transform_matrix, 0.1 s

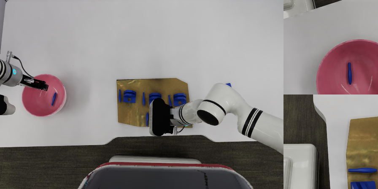R 225 -20 30, 0 32 -95, 100 0 0, 28. L 325 376 119, 4 -9 -99, 21 97 -8, 22. Camera 143 7 861, 21 5 -98, 1 -100 -5
right matrix: 0.000 1.000 -0.004 0.225 0.948 0.001 0.318 -0.020 0.318 -0.004 -0.948 0.030; gripper: 0.028
left matrix: -0.978 0.205 0.037 0.325 0.201 0.975 -0.094 0.376 -0.055 -0.085 -0.995 0.119; gripper: 0.022

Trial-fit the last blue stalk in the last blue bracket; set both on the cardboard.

right matrix: -0.002 1.000 -0.003 0.225 0.949 0.003 0.315 -0.025 0.315 -0.002 -0.949 0.044; gripper: 0.027
left matrix: -0.978 0.206 0.036 0.325 0.201 0.975 -0.096 0.376 -0.055 -0.087 -0.995 0.119; gripper: 0.023
